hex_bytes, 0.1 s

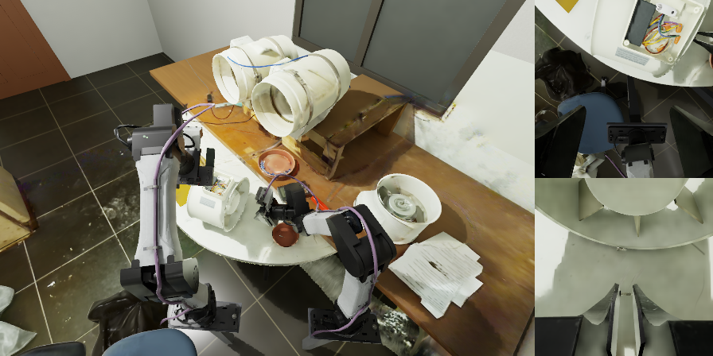R -19 793 450, -88 40 28, 28 -6 96, 13. L -195 546 407, 3 89 46, 100 -2 -4, 87. Camera 827, 2 78 62, 100 -2 0

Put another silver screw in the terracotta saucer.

7D27EC76C7E87CB807EC3800800800800800800000
